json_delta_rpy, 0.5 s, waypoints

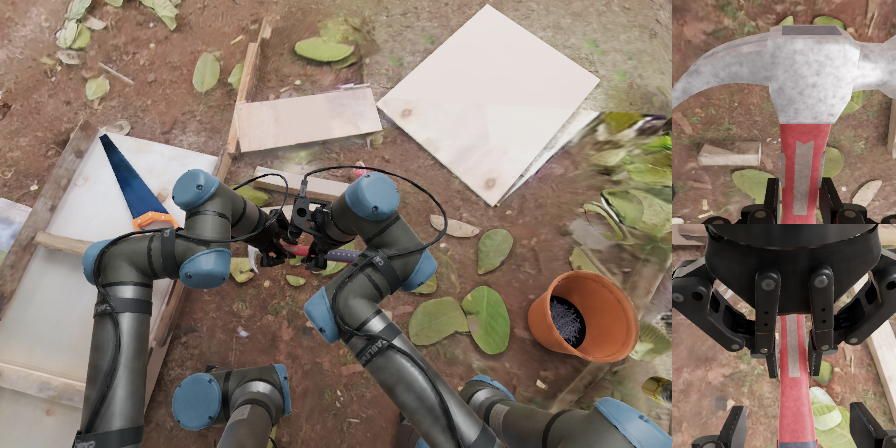R 370 100 348, -4 42 -91, 100 8 0, 69. L 367 145 310, 5 -42 -91, 99 10 1, 29. Camera 124 -15 1135, 37 8 -93, 20 -98 0

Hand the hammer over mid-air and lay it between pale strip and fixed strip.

{"right": {"position": {"x": -0.1, "y": -0.2, "z": 1.8}, "rotation": {"roll": 0.2, "pitch": 0.0, "yaw": 0.0}}, "left": {"position": {"x": 24.9, "y": 60.2, "z": -9.4}, "rotation": {"roll": 1.6, "pitch": -0.3, "yaw": -0.3}, "grip": 0.00}}
